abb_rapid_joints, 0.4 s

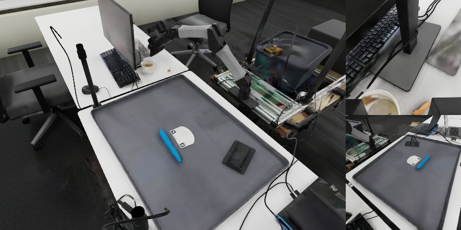R joints -63 138 125 -26 -6 3, 305 -550 93, 44 -64 -63, -86 -50 -10, 25. Camera 861 540 799, -38 -57 -73, -84 54 2
MoveAbsJ [-62.7,138.2,125.0,-26.0,-5.7,2.7], vmax, fine, tool0;
g_MoveTo 25.2;

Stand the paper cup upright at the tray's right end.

MoveAbsJ [-62.3,144.7,130.4,-25.7,-5.5,3.1], vmax, fine, tool0;
g_MoveTo 25.6;
